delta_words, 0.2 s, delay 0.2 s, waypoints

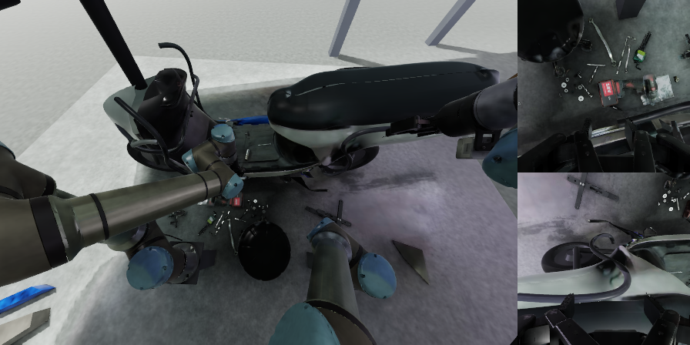R 417 330 298, 2 88 48, -100 2 2, 88. L -143 691 336, -4 100 -6, -98 -3 21, 46. Camera 1120, -1 89 46, 100 1 0

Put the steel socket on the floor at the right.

L right 46 up 36 away 105 tipaway 1 open 1
